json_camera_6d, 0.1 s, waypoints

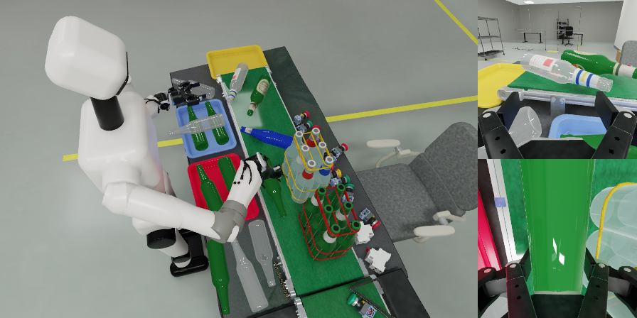R 135 98 1267, 39 42 82, 88 -42 -21, 64. L -178 -344 1518, 91 -32 27, 42 75 -51, 88. Camera 1215, 0 -55 -84
{"right": {"position": [0.135, 0.098, 1.267], "rotation": [-0.252, -0.809, 0.532, 0.884, -0.415, -0.213], "gripper": 0.064}, "left": {"position": [-0.178, -0.344, 1.518], "rotation": [0.037, -0.572, -0.819, 0.418, 0.754, -0.507], "gripper": 0.088}}

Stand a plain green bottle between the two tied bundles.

{"right": {"position": [0.120, 0.080, 1.228], "rotation": [-0.148, -0.914, 0.377, 0.934, -0.255, -0.250], "gripper": 0.023}, "left": {"position": [-0.178, -0.344, 1.518], "rotation": [0.037, -0.572, -0.819, 0.418, 0.754, -0.507], "gripper": 0.088}}
